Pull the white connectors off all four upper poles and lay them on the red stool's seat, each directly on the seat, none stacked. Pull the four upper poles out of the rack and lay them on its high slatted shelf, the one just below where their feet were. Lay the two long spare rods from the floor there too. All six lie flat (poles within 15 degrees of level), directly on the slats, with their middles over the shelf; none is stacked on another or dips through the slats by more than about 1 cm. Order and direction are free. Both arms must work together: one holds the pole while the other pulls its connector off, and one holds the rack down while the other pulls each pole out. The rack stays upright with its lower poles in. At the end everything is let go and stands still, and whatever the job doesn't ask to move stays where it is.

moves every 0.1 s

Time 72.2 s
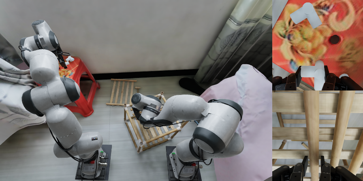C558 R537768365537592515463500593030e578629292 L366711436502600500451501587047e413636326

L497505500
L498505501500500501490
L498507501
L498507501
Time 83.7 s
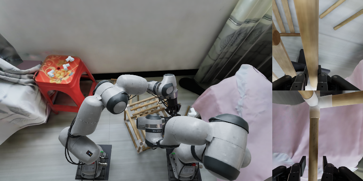C558 R593737335597523512488500599034e580629275 L580769357522582447592500538021e470663341

R499500501500500500461 L499500500500500500479
R499499501500500499471
R499499501501500499481 L499503500
R500499501501500499482 L499506500
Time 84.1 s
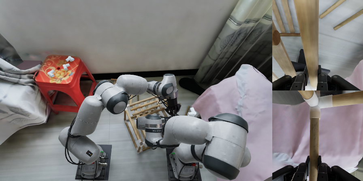C558 R593737335597523512488500599018e580629275 L580769357522582447592500538021e470663341

R500496501500500500482 L499506500
R500492501500500500482 L499507500
R500485501 L499507500
R500479500 L499507499
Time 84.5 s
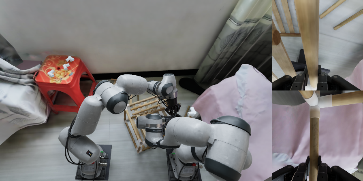C558 R593736336596525512488500599018e581630272 L580769357522581446592500538021e470663341

R501479500 L499507499
R502479499 L500507499
R502484500 L500505499
R502485500 L500504500
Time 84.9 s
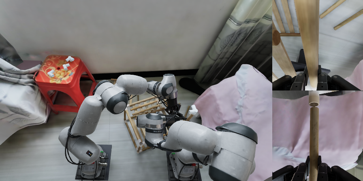C558 R593729336597523512488499599018e584631266 L580769357522581446592500538021e470663341

R500492499 L499501500
R501495498
R501494498
R500493498
